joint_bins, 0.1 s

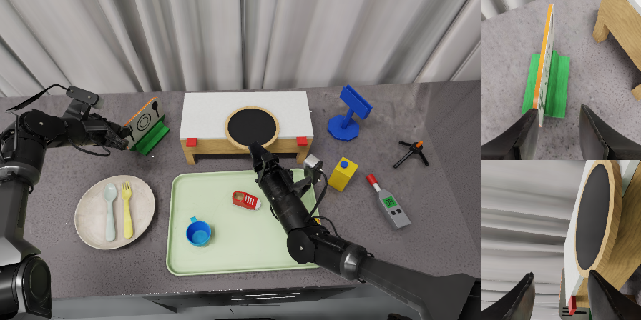R joints 49 85 -43 40 -42 51, 362 -42 172, 92 37 -7, -1 -17 -99, 39. L joints 13 95 -86 -32 54 51, 444 288 151, 59 -29 -75, -46 -89 -2, 30. Camera 4 -2 722, 53 0 -85, -2 -100 -1

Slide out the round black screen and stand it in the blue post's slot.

128 132 135 129 114 143 98 111 123 130 155 125 91 88
